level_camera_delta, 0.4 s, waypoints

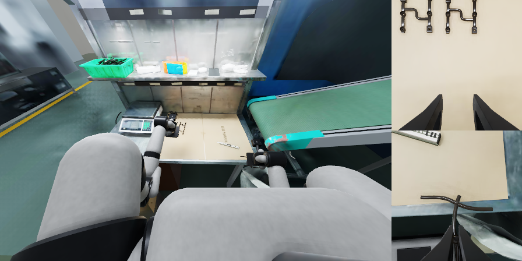R 321 593 343, 4 86 51, 100 0 -8, 5. L -153 552 515, 6 87 50, 99 0 -12, 29. Base. Camera 661, -1 71 71, 100 1 0

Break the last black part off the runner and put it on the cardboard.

R500500500501500501495 L500500500500500501501 B481498500
